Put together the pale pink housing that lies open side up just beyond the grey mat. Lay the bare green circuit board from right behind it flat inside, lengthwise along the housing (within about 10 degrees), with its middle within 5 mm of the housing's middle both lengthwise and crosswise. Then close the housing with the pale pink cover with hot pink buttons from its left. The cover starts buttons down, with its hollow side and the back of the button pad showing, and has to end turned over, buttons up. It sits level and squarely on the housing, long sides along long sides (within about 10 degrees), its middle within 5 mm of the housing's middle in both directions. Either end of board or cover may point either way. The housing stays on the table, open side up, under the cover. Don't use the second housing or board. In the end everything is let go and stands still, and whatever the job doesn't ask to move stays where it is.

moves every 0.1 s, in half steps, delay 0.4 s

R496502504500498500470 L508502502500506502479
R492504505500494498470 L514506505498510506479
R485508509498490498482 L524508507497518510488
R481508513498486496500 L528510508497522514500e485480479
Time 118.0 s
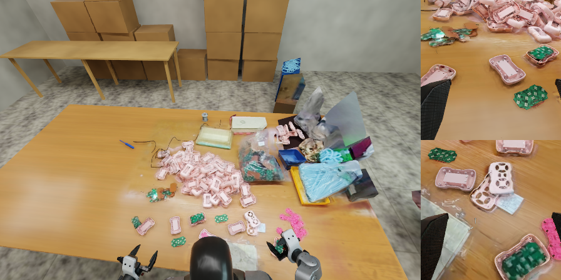C547 R561722315461559570589505545083e567713248 L425724307530529591595493471082e445730243

R477508515498484494500 L532512508495524516500e484476473
R483508511500488496500 L526506508497518510500
R481508511500488496500 L527502510501518508500
R477510515500486494500 L528506508499520510500
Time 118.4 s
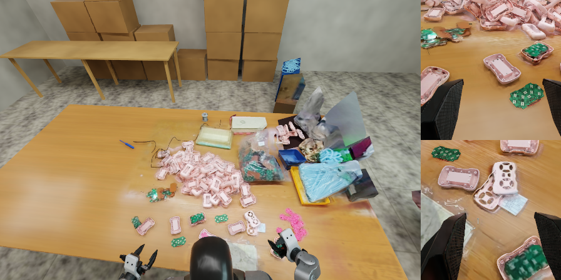C547 R559723315459560568587505548054e567713249 L428725307535531588593495465062e444729243

R475512516498482494500 L532508508497524514500e479478487
R475512516498482494500 L528508508497520514500e477474485
R475512514498482494500 L528508508497520510500
R475512516500482494500e513488515 L529506510500522508500
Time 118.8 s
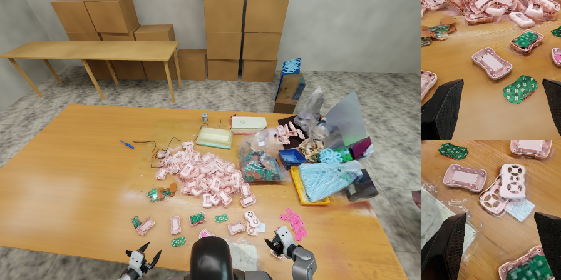C547 R556724317455561565584504555054e568713251 L432727308542535583589500455062e442726240

R473512516500482494500e513486517 L531508510499524512500
R473510516500482498500 L526510508499520512500e478482501
R471510514498482498500 L526510508497520512500e476478499
R471510516498482496500 L528510508497522514500
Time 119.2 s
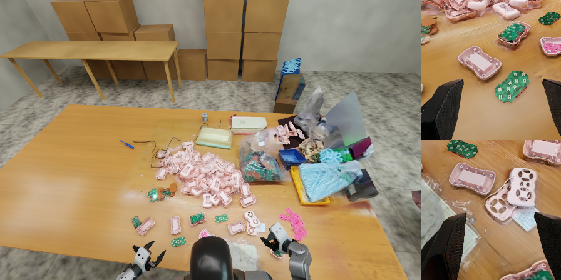C547 R552726320451563560578502563054e570713255 L437729310550541576582505443062e439723239

R471512516498482496500 L531508510499522510500
R475512514498484496500 L528508508499520512500
R475512514500484496500 L528508508497520514500
R475510516500482494500 L528508508497522514500
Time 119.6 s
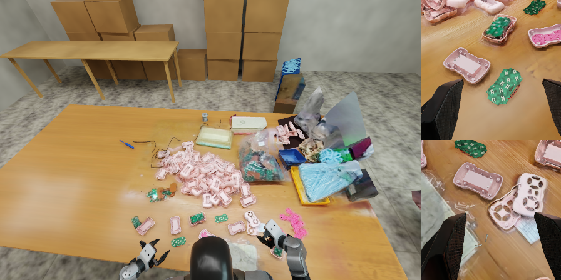C547 R548728323446565554571500570054e572711258 L442731311556547568573510433062e435721240

R473510518500480494500 L529508510497522514500e473482518
R477510517500482494500 L526508508497520512500e475482516
R477512515498484496500 L528508508499520512500
R475512514500484496500 L527508510499520510500
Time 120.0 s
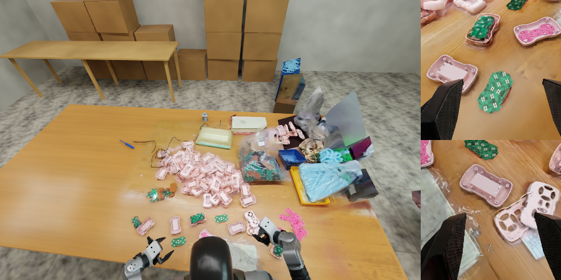C547 R543730325443566548565500576054e573710262 L446732312561550561565512425062e432719242

R475512516500482494500 L529508510499522514500
R477510517500484494500 L525510510499520512500
R477510517500484494500 L526510508497520512500
R475510516500482496500 L525510510497520512500
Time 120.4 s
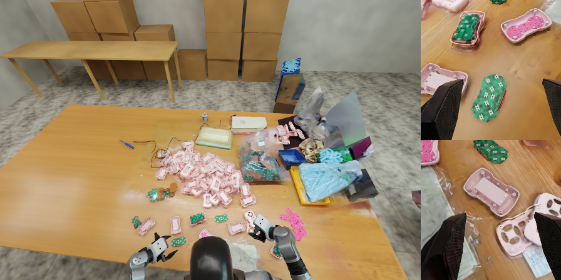C547 R538733328439568541556500583054e574710268 L451734313565557550552514416062e427717245

R475512516500482494500 L525512510497522514500
R481508515500484496500 L520510507497516512500
R479508513498484496500 L520510507497516512500
R477508515500484496500 L521510509497518512500
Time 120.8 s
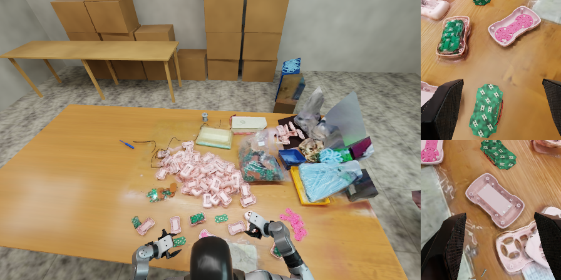C547 R535735331438570535548499587054e574709273 L456736314567561542541516410062e425716250

R475510518500482494500 L525510512497522514500
R479510515500484494500 L521512509497518512500
R477510517500482496500 L522514507495518512500
R475510516500482496500 L524512507497518512500
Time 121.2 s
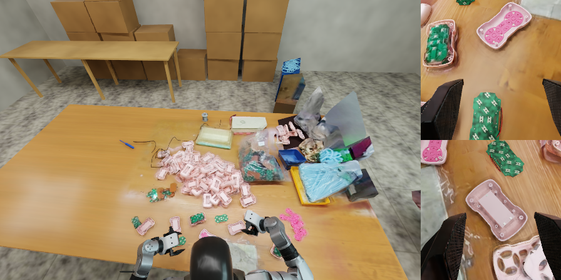C547 R530737334436571528539499592054e573709279 L461738315567567531527516405062e422714257

R471508518500482496500 L523512509497520514500
R475508514500484496500 L522512507495518514500e495486546
R475508516500482496500 L519514509495518514500e499484548
R475506518502482496500 L521514509495520514500
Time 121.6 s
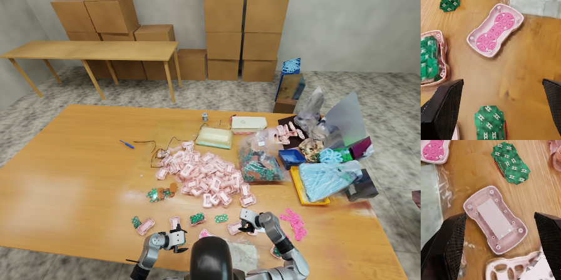C547 R526739336436574521529499596054e571709285 L466739317566572521513516402062e420713265

R473506520502480496500 L525514510497520512500
R477506517502484496500 L519512509497518514500
R475506518502482496500 L519512509497518514500
R475504518502482496500 L521510511497520514500
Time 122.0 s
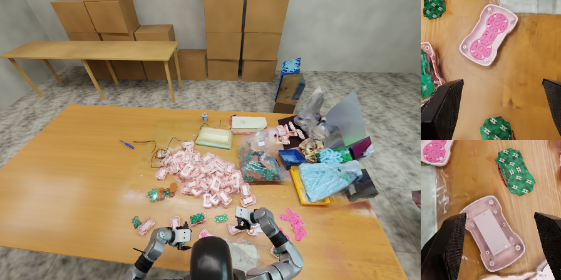C547 R522742339436575513520499598054e568709291 L470741318562577511499515401062e420711273

R473504522502480496500 L523512513497520514500
R477504519502484496500 L521510511497518512500e515484547
R477502519502484498500 L517508511499516512500e513480543
R477500519502484498500 L517506509499516510500
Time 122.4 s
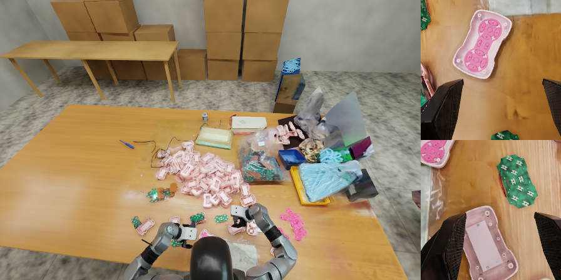C547 R517744341437577506510500600054e565710297 L475743319558582501486512402062e422711282

R477498519502484498500 L521506509498514506500
R481498517502486498500 L517504513500514506500
R483496515504488498500e485482523 L513500515501512508500
R483494515504490498500e487482521 L511498515504510506500e510478529
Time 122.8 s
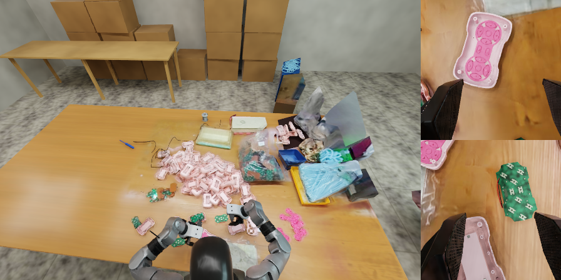C547 R514747343438579499500501600054e560710302 L478746320550586494474508404062e425710289

R483492511504490500500 L511496515504510506500e508474527
R483492511502492502500 L511498513502508504500
R481488511504492502500 L515498509500508502500
R483488513504492502500 L515496511502508502500
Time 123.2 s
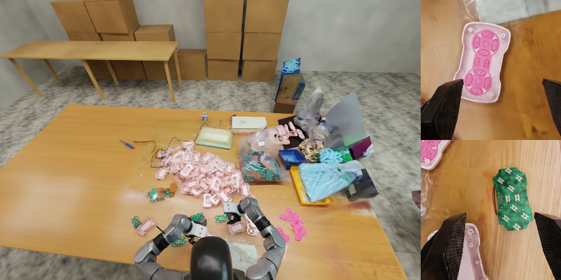C547 R511749345441580494493502600054e556709305 L481747320546588487465504406062e428710294

R485488513504494502500 L513492515504508502500
R485488513504494502500 L511492515504508502500e511478521
R485486513506494502500 L511492517506506502500e509474521
R485486513506492500500e491480513 L511494513504506502500
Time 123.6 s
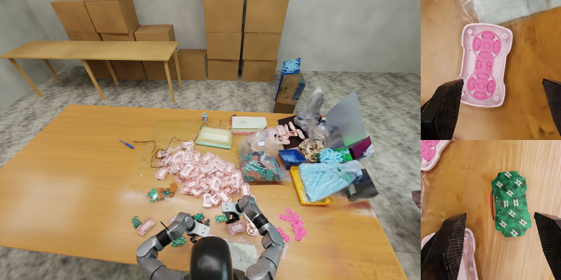C547 R510750346441580492489502599054e554708307 L483749321542589483460502408062e430707298

R485486511506492500500e491480515 L513496511502506502500
R485486509504494502500 L513492513502506500500
R487488509502496504500 L511490515504506502500
R485484513504494504500 L511490515504508502500
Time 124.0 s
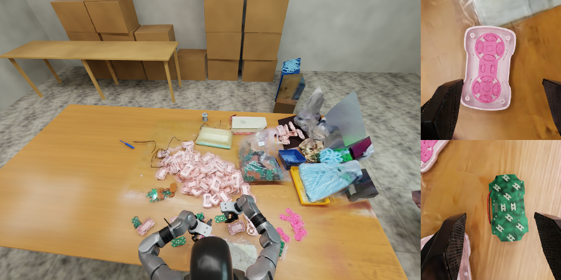C547 R508750347442581490487503599054e552708309 L484749322538590481455501411062e432705301

R483484511504492504500 L513490517506508502500e515478519
R483484511504492502500 L513490517506508502500e513476519
R487486511504494502500 L509492515
R489484509506496502500 L509492511
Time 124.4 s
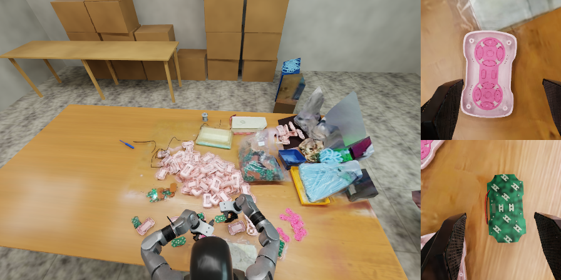C547 R508751347443581489484503599054e551706310 L486750321536591478452498412062e434705303

R491484509506498502500 L507488512
R490482507506498502500 L509486513504500496500
R494484508 L509484513504500496500
R492484507 L507484512506500496500
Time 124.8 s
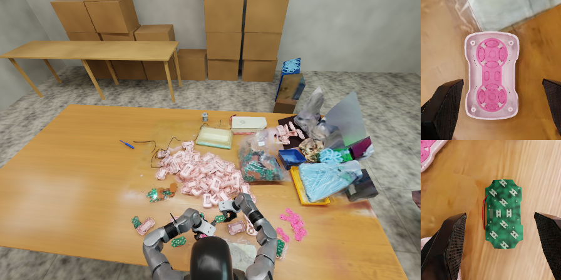C547 R507751348443581487482504598054e549706311 L486751322532592477448497414062e436703305

R493484510 L507484512506500496500
R493484510 L507484512506500496500
R494484508 L507484512506500496500
R494484508 L507484512506500496500
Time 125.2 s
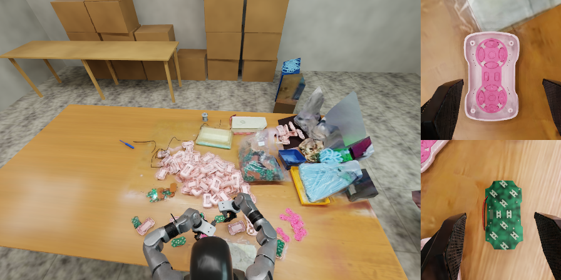C547 R506751348443581487481503598054e549706311 L486751322532592476448496414062e436703305

R494484508 L507484512506500496500
R493484510 L507484512506500496500
R493484510 L507484512506500496500
R494484508 L507486510
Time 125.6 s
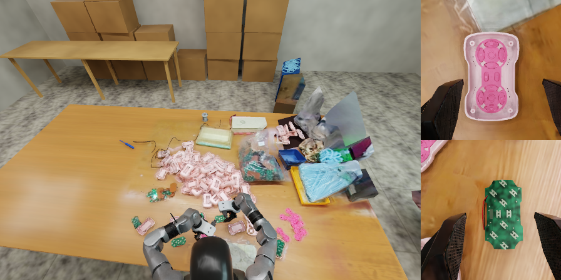C547 R506751348443581487482503598054e549706311 L486751322532592476448496414062e436703305

R494484508506498502500 L505488510
R494484508506498502500 L505488510
R493484510 L505488510
R494486508 L505488510
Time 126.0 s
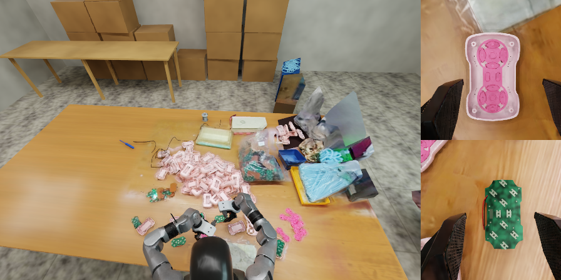C547 R506751348443581487482503598054e549706311 L486751322533592477448497415062e436703305

R494486508 L505488510
R494484508 L505488510
R494486508 L505488510
R494486508 L505488510
R496486508 L503490508
R496486508 L502494506
R494486508 L502498504
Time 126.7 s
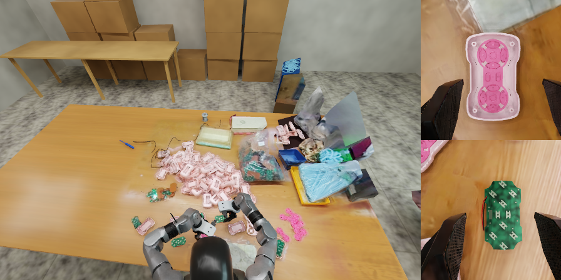C547 R506751348443581487482503598054e549706311 L487750322533592477448497415062e436703305

R494484508
R494486508
R494486508
R496486508
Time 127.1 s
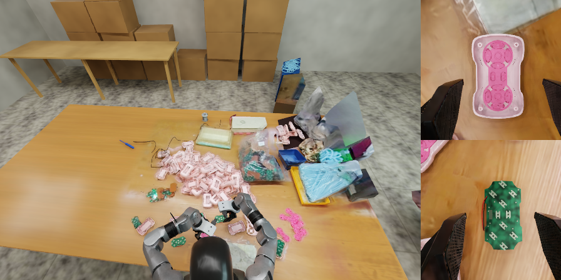C547 R506751348443581487482503598054e549706311 L487749323534592479448499415062e436702305

R494494508 L502506500
R493500510504498504500 L504512500
R493500510504498504500 L504512500
R492500507506498504500 L500516498
R492502507506498504500 L500520498498500500500
R490504507506498504500 L500522498
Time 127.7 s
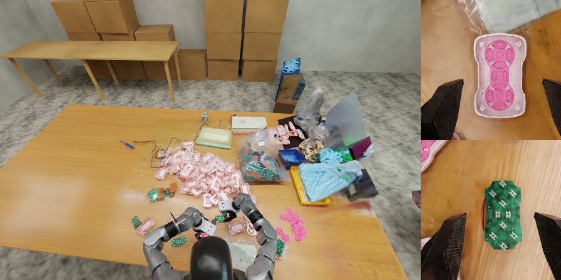C547 R506751348443581487482503598054e549706311 L487749324534592479448500414062e436702305

R489502509506498504500 L498520500
R492502507 L498518500e500498500
R492500507 L498518498500500500500e498496500
R492498507 L498514496
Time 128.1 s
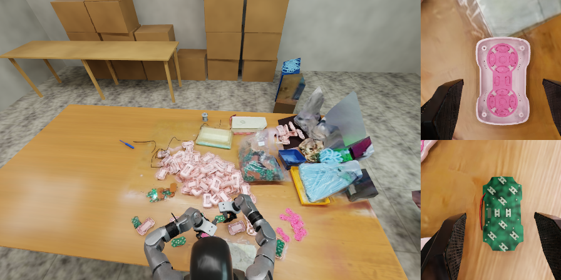C547 R506754348442581488482502598054e548707311 L489751324535591478448500414062e437703306

R492498507 L498512496
R492498507 L498512498
R492498507 L498512498
R492498507 L498514496
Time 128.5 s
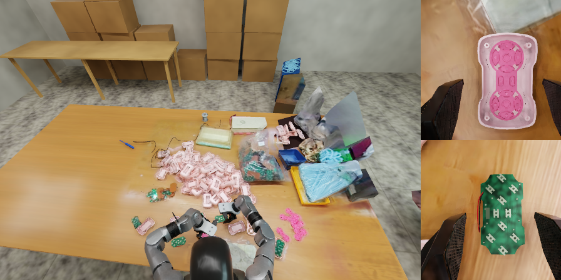C547 R506756349442580488482501598054e547708311 L489754324535591479448501414062e437703306

R492498507 L496516496
R492498505 L496516496
R492498505 L498516496
R492494505 L498512496
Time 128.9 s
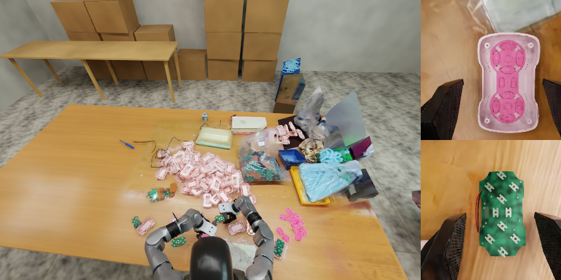C547 R506758349442580488482501598054e546709311 L489755324536591480449501414062e437704306

R492496505 L498512496
R490498505 L496512496
R490502505 L496514496
R490500505 L496512496
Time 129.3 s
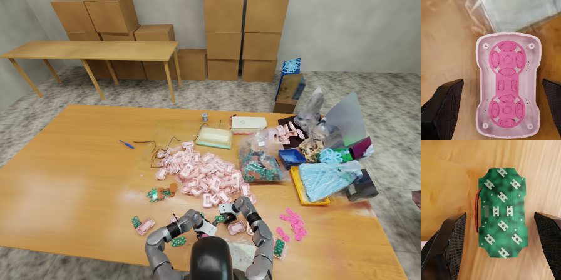C547 R506759349442580488482501598054e546709311 L489756324536591479449501414062e437704306

R492500505 L496510496
R492500503 L496508496
R492500503 L498506496
R492500503 L498504498
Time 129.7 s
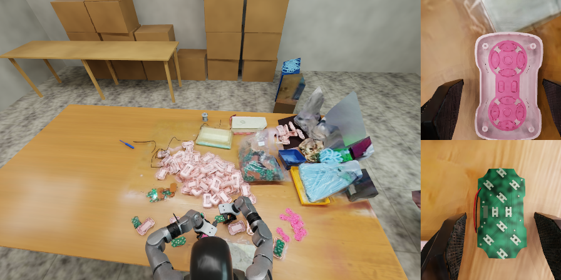C547 R506759349441580488481500598053e545709311 L489757324537591479449500414062e438705305

R492500503
R492500503
R492500503
R492500503
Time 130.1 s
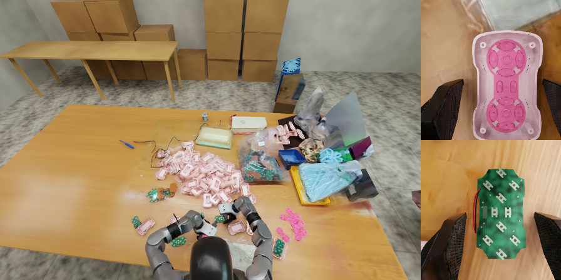C547 R506759349441580488480500598053e545709311 L489758324536591479449500414062e438705305

R492500503
R492500503
R492500503
R492500503
R492500503502500500460 L500500500500500500460
R492500503502500500460 L500500500500500500460
R494498506502502500460 L500500500500500500460
R496498506502502500462 L500500500500500500460
R496498506502502500462 L500500500500500500460
R494498506502502500462 L500500500500500500460
R496496504 L500492500
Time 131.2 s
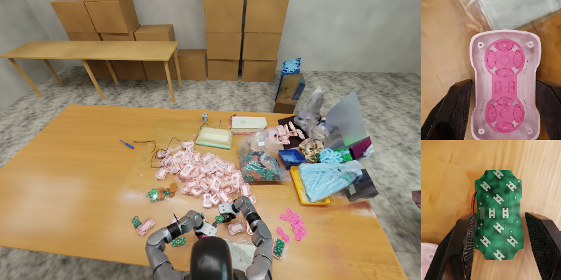C547 R506759349441580488480500598039e545709311 L489758324536591479449500414048e438705305

R494492504 L500484500
R496488504 L500474500
R496484504 L502464502
R496480504 L504458502
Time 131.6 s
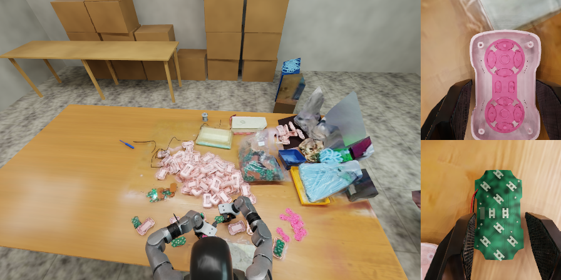C547 R506759349441580488480500598039e545710311 L489758324536591479449500414048e438705305

R496480506 L504468500
R494472508 L504468500497496490490
R494464508 L502466502493492484490
R492462507504498504490 L502464502493492484490
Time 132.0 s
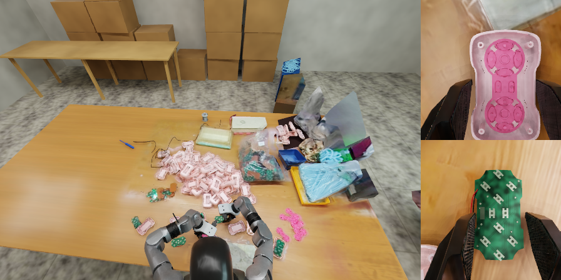C547 R506759349441580488482501598039e546710311 L488755324535592479448500414048e437704305

R494458506506498504490 L504468502490488475490
R498454504506496504490 L502468504486482469490
R508456500506496504490 L502468506484480465490
R512464495502494504490 L501468508486482467490
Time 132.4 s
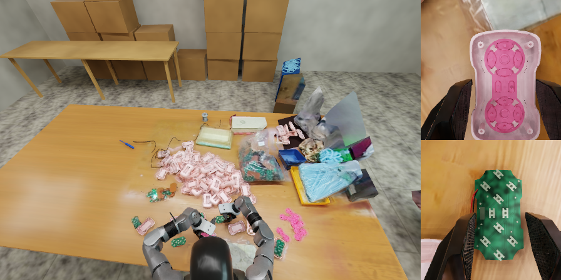C547 R507758348443581488482502598039e547709311 L488750324539589479451501413048e435702305

R512470493502494504490 L504470506488484469490
R514474493504494504490 L502472506490486473490
R517478491504494506490e526480494 L502474506490488475490
R517478491504494506490e526478494 L501476508492488475490
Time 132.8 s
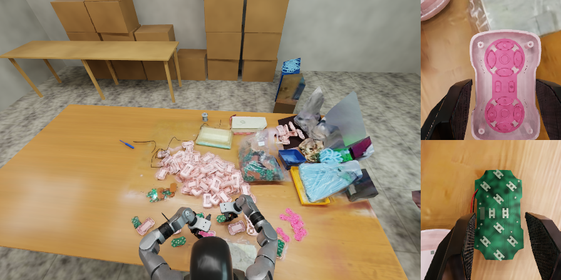C547 R509754347443581488481501598039e550707310 L487747324554580475459499409048e432703302

R515480489502492504490 L500476508491488477490
R511480491504492504490 L500476506491488477490
R515484491504494504490 L500476506491488477490
R517486491504494504490 L500476506491488479490
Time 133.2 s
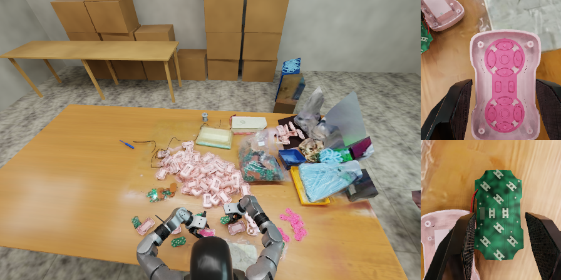C547 R513752345443581486479502598039e554706308 L488744325566571475466499406048e430705299

R512484493504494504490 L500476506491488479490
R506482498504496504490 L500482504495492486490
R504484500504496504490 L500484504495492486490
R506484500504496504490 L500482506495492486490
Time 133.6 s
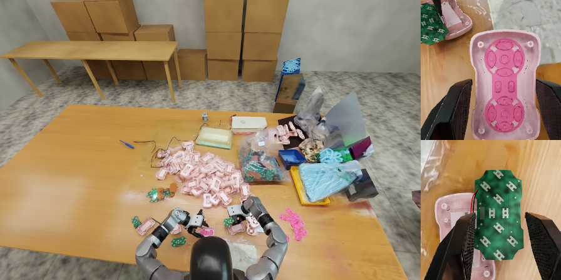C547 R518752342444581484476503597039e558704307 L487741325576560476473496404048e429707297

R508486500504496504490 L498482506495492486490
R508486500504498504490 L498482506495492486490
R506486502506498504490e508482500 L498484504495492488490
R506484502506498504490e510480501 L498484504495492488490
